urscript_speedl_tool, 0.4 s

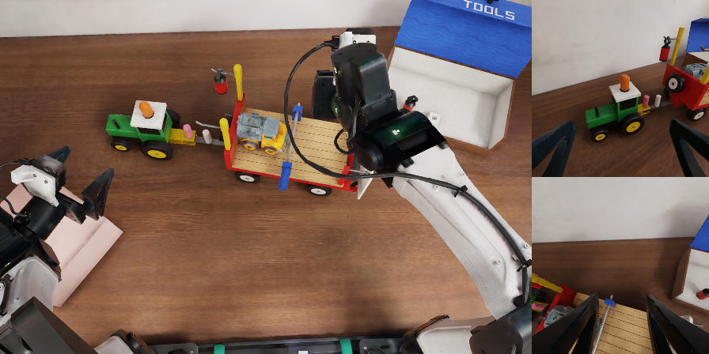R 113 622 417, -13 58 80, 99 11 8, 45. L -309 707 298, 45 17 88, 89 0 -45, 89. Camera 898, 0 93 36, 100 0 0

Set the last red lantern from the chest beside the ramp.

speedl(in_tool([-0.045, 0.107, -0.002, -0.13, -0.07, 0.14]), a=5) # right
rq_move(138) # right
speedl(in_tool([0.000, 0.000, 0.000, 0.00, 0.00, 0.00]), a=5) # left
rq_move(24) # left
